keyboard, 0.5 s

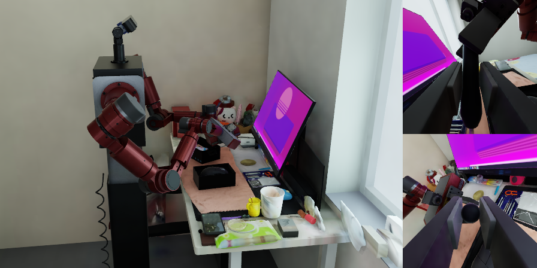R 132 669 1797, 40 45 80, 66 46 -59, 20. L 130 698 1831, 29 -8 -95, -92 27 -30, 20. Camera 882, 0 34 94, 100 0 0

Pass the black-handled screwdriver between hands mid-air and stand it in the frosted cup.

R> s1 x12 L> s1 z25
